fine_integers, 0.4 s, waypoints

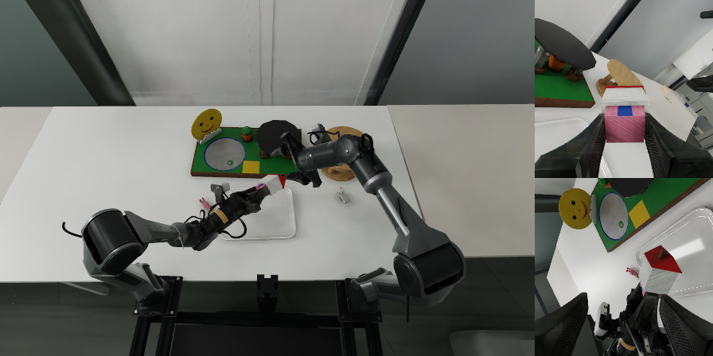R 285 -67 280, 31 62 -72, -47 -56 -68, 73. L 261 0 176, 68 -72 -12, -47 -56 68, 38. Camera -137 -21 907, 52 0 -86, 0 -100 0
28539,-6688,28040,-22596,7424,-1409,7316,26059,50,17556,18367,-556,11436,3768

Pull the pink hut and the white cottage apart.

28406,-6685,27878,-21771,6352,-1128,7346,25505,846,19696,16934,2519,9405,2486
